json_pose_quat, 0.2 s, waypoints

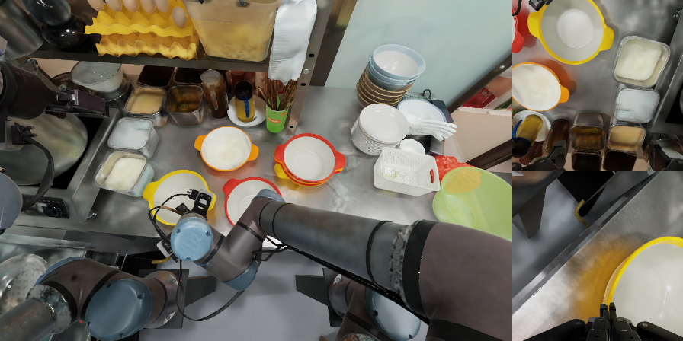R 228 208 87, 33 28 -90, 69 58 43, 2. L 380 362 426, 48 -1 -88, 0 100 -1, 87. Camera 74 3 769, 44 -1 -90, -1 -100 0
{"right": {"position": [0.228, 0.208, 0.087], "rotation": [0.094, 0.412, 0.884, 0.202], "gripper": 0.002}, "left": {"position": [0.380, 0.362, 0.426], "rotation": [0.249, -0.002, 0.968, -0.005], "gripper": 0.087}}

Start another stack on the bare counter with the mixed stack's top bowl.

{"right": {"gripper": 0.028}}
